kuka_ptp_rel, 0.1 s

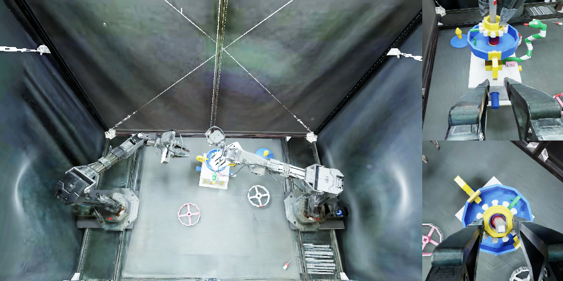R joints -16 8 -11 -17 67 38, 189 -14 265, 39 33 -86, 64 -77 0, 34. L joints 58 -10 34 -77 58 104, 210 122 249, -12 -92 -38, -99 13 2, 17. Camera -230 48 1236, 46 -3 -89, 0 -100 3

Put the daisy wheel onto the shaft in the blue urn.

R: PTP_REL {A1 0.01, A2 -0.04, A3 0.17, A4 -0.02, A5 -0.11, A6 0.03}
R: GRIP(21.7)
L: GRIP(16.3)
